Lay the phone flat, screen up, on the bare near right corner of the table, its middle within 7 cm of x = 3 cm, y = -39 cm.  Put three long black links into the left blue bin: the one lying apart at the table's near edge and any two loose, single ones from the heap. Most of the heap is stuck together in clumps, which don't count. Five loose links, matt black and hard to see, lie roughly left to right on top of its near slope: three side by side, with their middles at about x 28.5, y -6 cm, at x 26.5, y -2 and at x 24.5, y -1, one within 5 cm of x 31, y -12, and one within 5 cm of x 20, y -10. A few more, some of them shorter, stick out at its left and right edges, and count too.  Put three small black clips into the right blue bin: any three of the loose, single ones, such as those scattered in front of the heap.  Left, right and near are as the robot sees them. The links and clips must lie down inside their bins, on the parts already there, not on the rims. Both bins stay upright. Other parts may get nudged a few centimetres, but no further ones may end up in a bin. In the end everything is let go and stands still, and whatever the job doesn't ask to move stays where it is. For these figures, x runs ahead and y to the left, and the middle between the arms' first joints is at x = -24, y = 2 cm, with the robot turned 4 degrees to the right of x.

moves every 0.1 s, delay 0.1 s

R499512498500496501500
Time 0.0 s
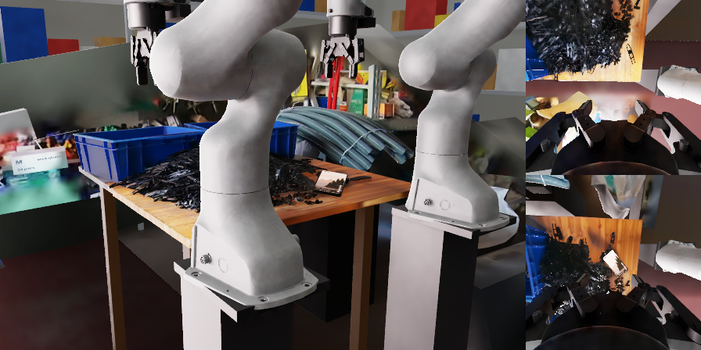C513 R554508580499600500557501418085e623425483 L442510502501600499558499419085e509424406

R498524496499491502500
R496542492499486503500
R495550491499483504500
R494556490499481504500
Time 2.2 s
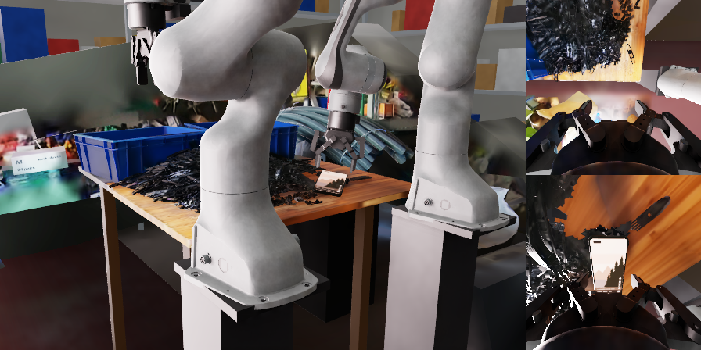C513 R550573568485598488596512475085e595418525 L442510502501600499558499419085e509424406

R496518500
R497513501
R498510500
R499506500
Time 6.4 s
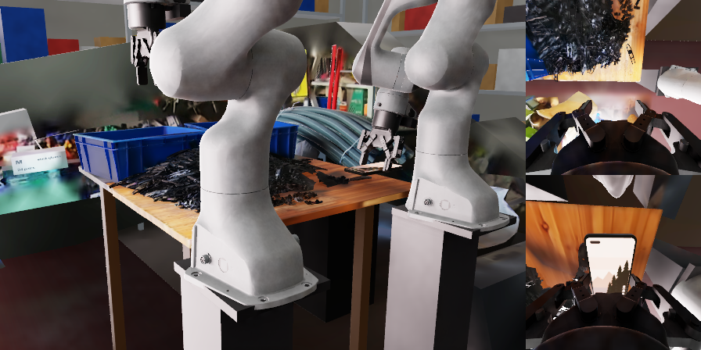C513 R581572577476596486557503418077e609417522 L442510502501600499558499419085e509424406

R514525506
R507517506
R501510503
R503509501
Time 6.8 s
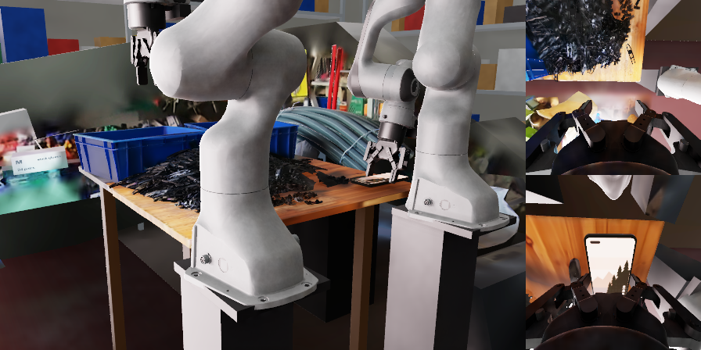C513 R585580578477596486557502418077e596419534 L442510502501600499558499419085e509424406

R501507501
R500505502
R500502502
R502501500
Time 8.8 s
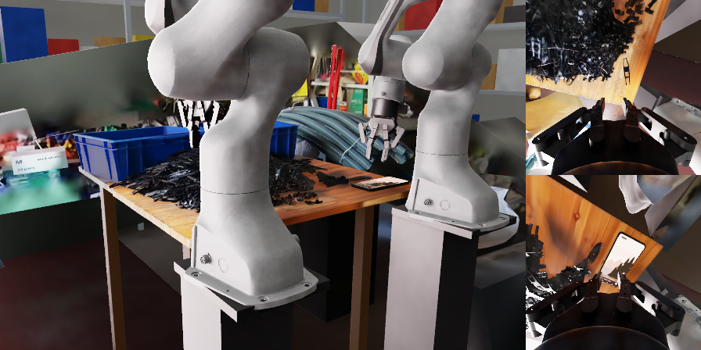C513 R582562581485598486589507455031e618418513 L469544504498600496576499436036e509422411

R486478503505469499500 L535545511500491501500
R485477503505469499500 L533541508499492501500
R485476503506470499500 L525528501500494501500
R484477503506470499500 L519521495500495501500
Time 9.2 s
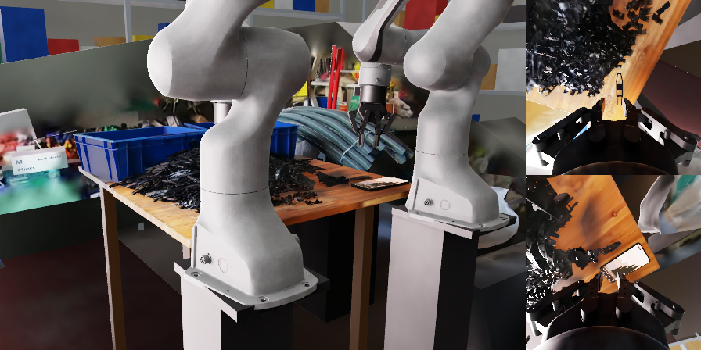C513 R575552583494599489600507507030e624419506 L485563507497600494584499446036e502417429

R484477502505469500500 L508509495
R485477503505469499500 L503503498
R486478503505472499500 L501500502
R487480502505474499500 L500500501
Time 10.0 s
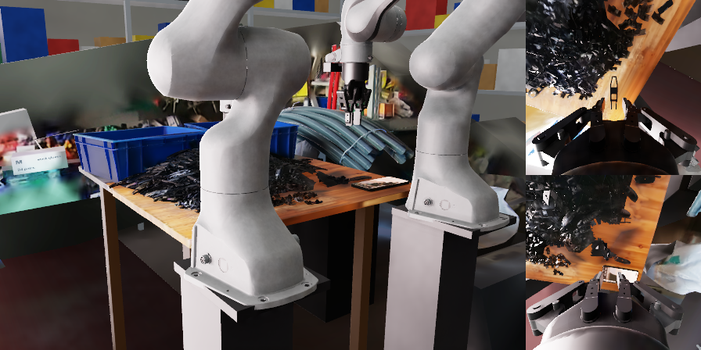C513 R565538585500600499572500570030e632423502 L487566506496600494586500448036e501417434

hold
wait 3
L500510499
L500520498
L499526498
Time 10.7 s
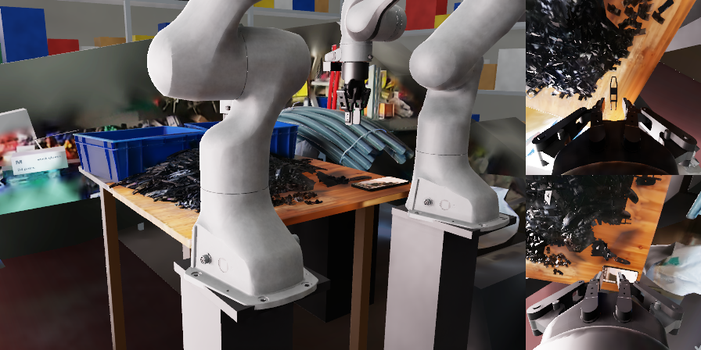C513 R566538585500600500572500570030e633423501 L487568506496600494586500448036e500417436

L498523499
L498517500
L500515500
L501512501
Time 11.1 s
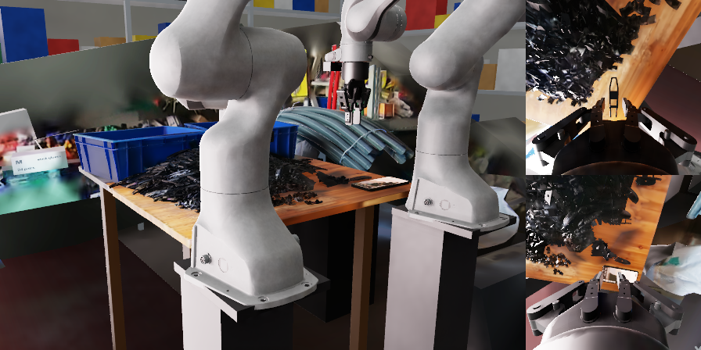C513 R566538585500600500572500570030e633423501 L486578505496600494586500449036e491418451

L500510501
L500505500
L500503500
hold
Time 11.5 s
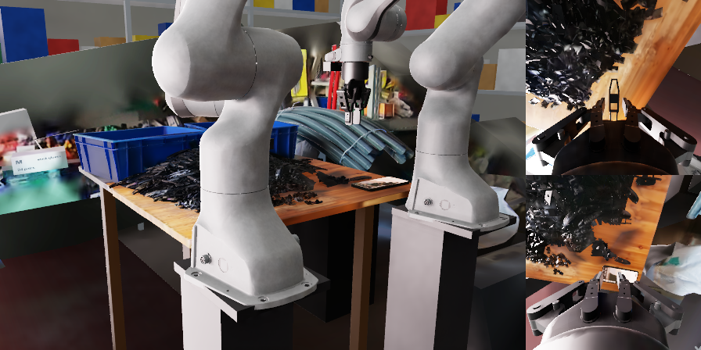C513 R565538585500600500572500570030e633423501 L486580505496600494586500449036e486419456

hold
L501500500500501500464
L501500500500501500464
L501500500500500500468
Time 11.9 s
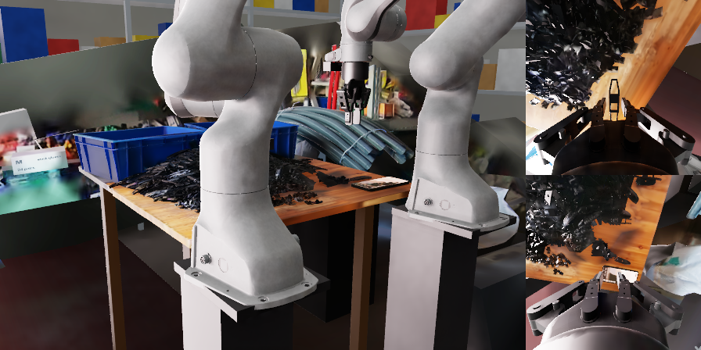C513 R565538585500600500572500570030e633423501 L486580505496600494585500448023e485420457

L500500500500500500477
L501497500500500500482
L501495500500500500482
L500487499500500500482
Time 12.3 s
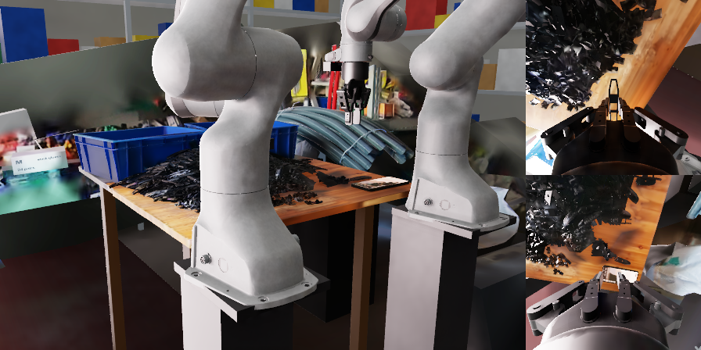C513 R565538585500600500572500570030e633423501 L487580505497600494586500448019e488419454

L499481499
L500474500
L502471500
L500483499
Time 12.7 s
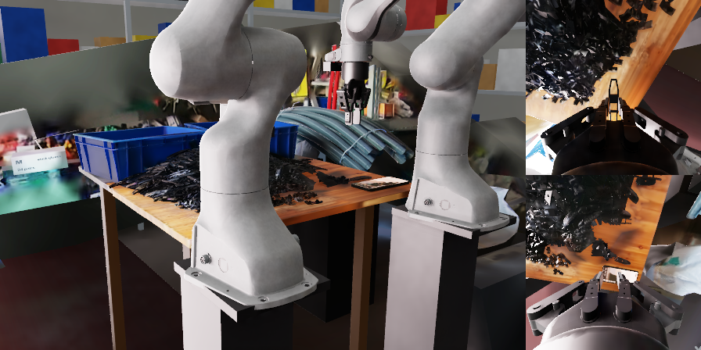C513 R565538585500600500572500570030e633423501 L487570506496600494586500448019e498417444

L499496499
L499503499
L499502500
hold
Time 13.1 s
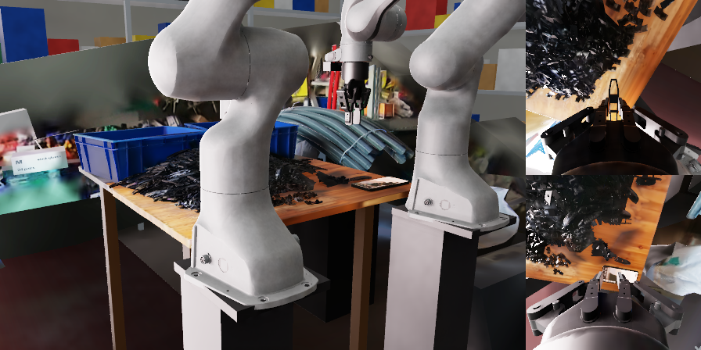C513 R565538585500600500572500570030e633423501 L487569505497600494586500449019e501417439

hold
hold
L492492509500501501490
L485485519
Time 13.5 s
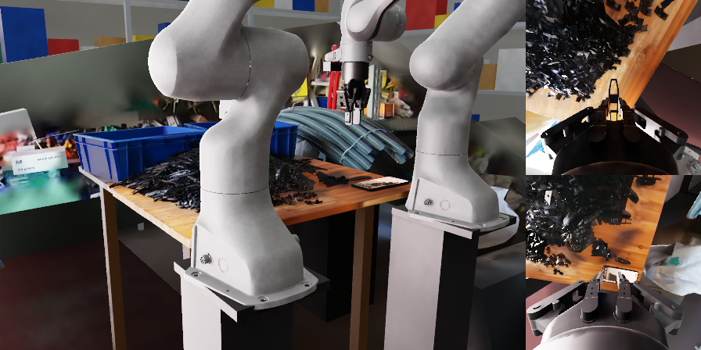C513 R565538585500600500572500570030e633423501 L486569506496600495585500448019e501417439

L474474533500502501490
L469471540500503500490
L465471545500503500490
L465475547499503500490
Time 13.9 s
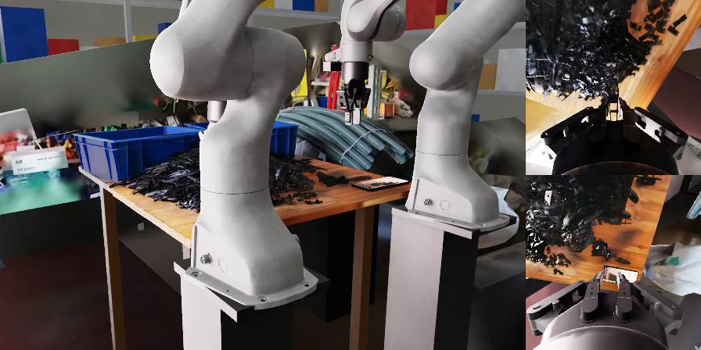C513 R565538585500600500572500570030e633423501 L475558520495600496584502445019e499417439

L464481549500504500490
L462483551500505501490
L462486550500504501490
L462487552500504501490
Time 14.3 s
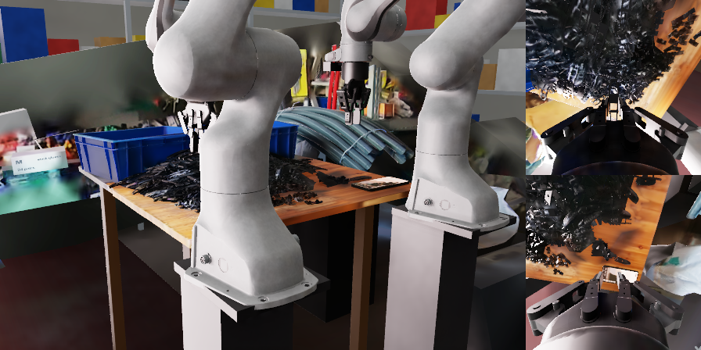C513 R565538585500600500572500570030e633423501 L457549542493600497580504440019e487419451

L462488553500504501490
L461488552500504501490
L462488552500503501490
L462488552500503501490
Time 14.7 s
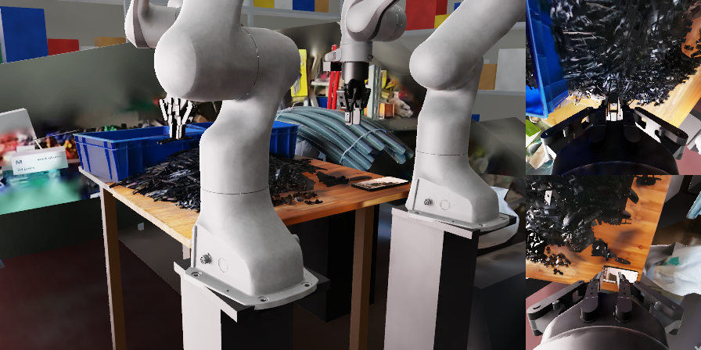C513 R565538585500600500572500570030e633423501 L440543564491600499576507436019e473424464

L462490552500504501490
L462491553500505501490
L459495552500504500490
L458497552500503500490
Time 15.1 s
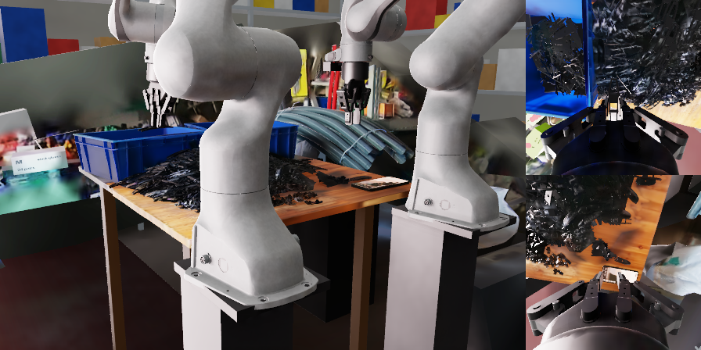C513 R565538585500600500572500570030e633423501 L425539582489599501573508432019e462433475

L457501551500504501490
L458503551500504501490
L464514545500503501490
L468523538500503500490
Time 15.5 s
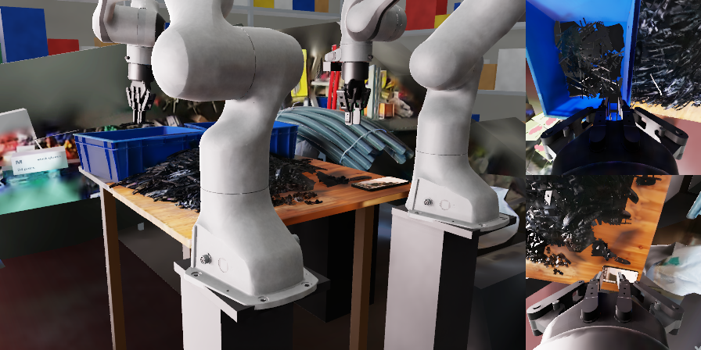C513 R565538585500600500572500570030e633423501 L404540604488599502569510428019e453454491

L480536525
L488540516
L495543509
L497544507
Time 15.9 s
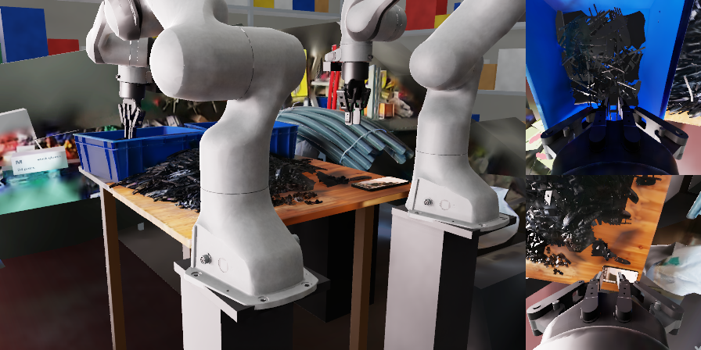C513 R565538585500600500572500570030e633423501 L398557611488599502568510427019e449472500

L499536505
L499527504
L500517503
L501515502
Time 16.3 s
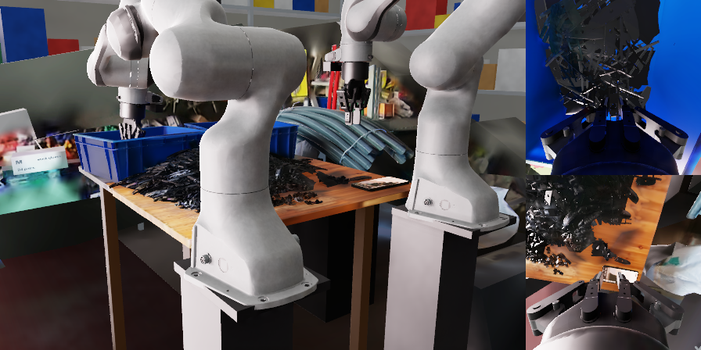C513 R565538585500600500572500570030e633423501 L397568612488599502568510427019e449479502

L502510501
L502504501
L501499501500500501514
L502501500500500500514
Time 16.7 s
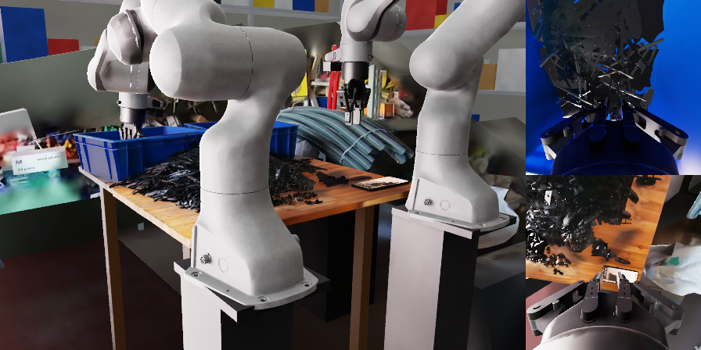C513 R565538585500600500572500570030e633423501 L397571613488599503568510427019e449481503

L502502500500500500514
L502502500500500500506
hold
hold
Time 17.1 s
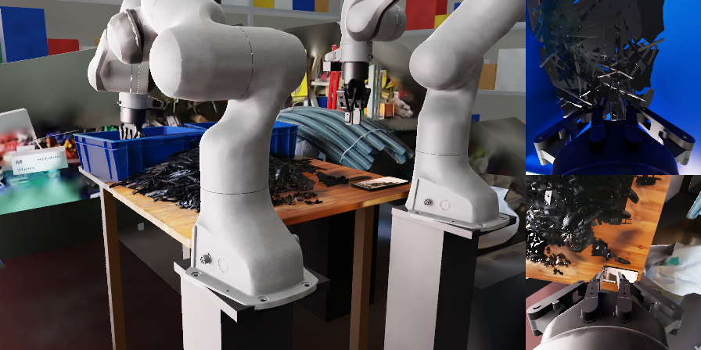C513 R565538585500600500572500570030e633423501 L397571612487599503568510427032e449479502

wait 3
L501486499
L502473499
L504452496
L505443494
L519444491
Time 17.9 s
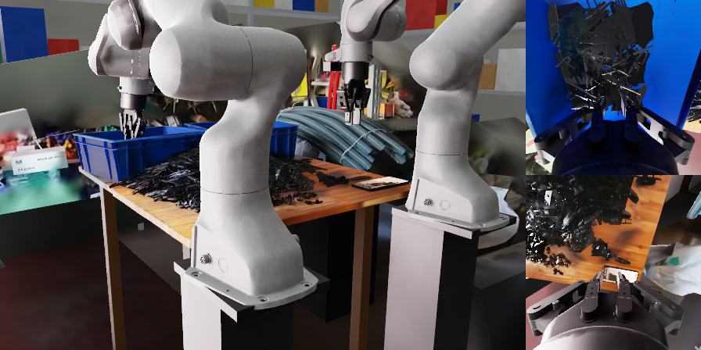C513 R565538585500600500572500570030e633423501 L398554612487599503568511427032e451469500

L532450489500501499500
L551472486502503500500
L559488485503503500500
L565501484503503500500
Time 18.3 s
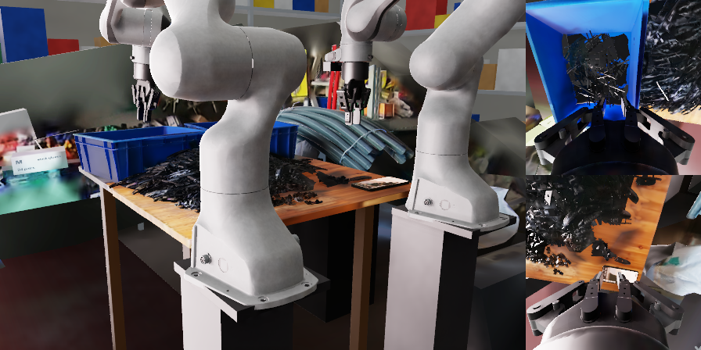C513 R565538585500600500572500570030e633423501 L417539607487599505565512425032e458451492

L564500485503503501500
L563497487503503501500
L563497486503503501500
L562497490503503501500
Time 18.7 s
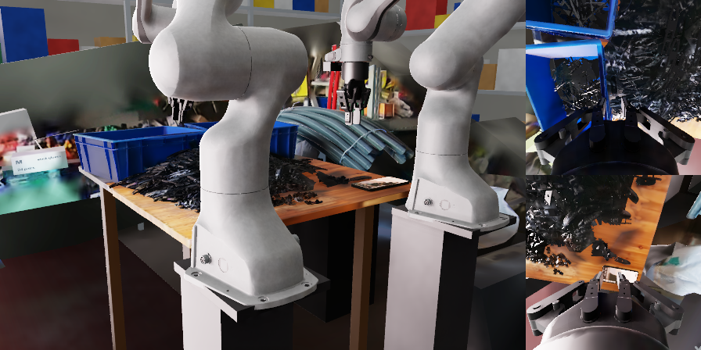C513 R565538585500600500572500570030e633423501 L444538602487599510562515423032e467438484

L563496491503503501500
L563501492503503501500
L562507493503503501500
L555519494503502501500
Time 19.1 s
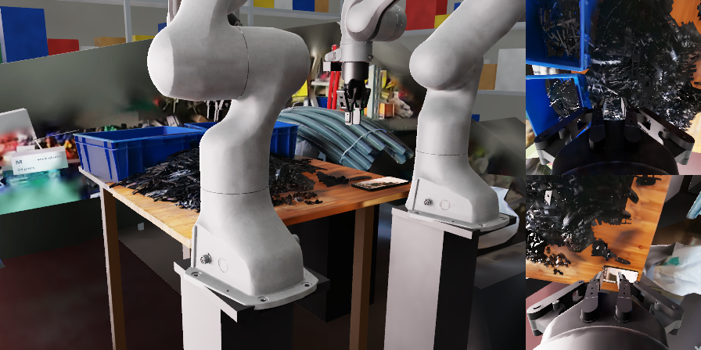C513 R565538585500600500572500570030e633423501 L471538599487598514559519421032e476432481

L550524496502502501500
L535521497
L524516500
L508506502
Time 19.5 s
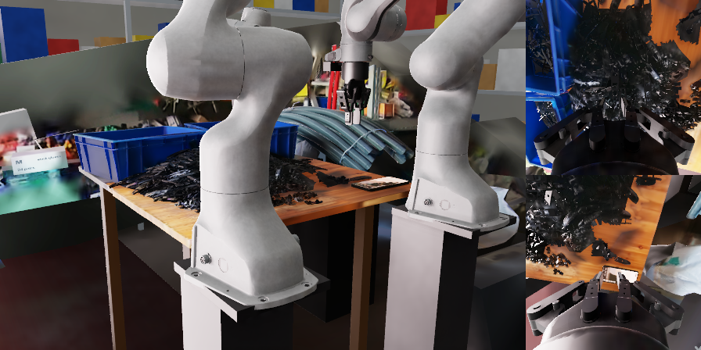C513 R565538585500600500572500570030e633423501 L488547597487598516557521421032e480433482

L502502502
hold
hold
hold
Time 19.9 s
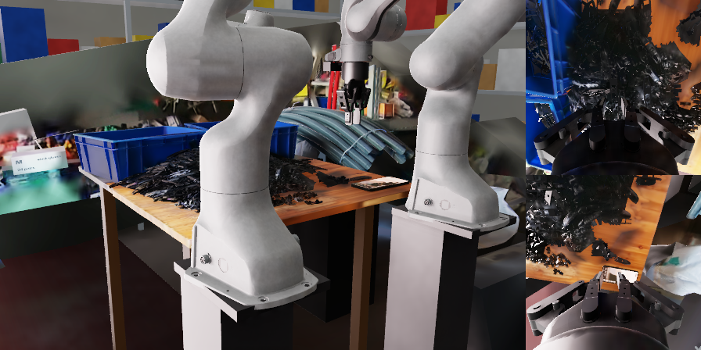C513 R565538585500600500572500570030e633423501 L488547597486598516557521421032e480434484

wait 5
L504510505501500500500
L509520511
L511528514
L508527514501500499500
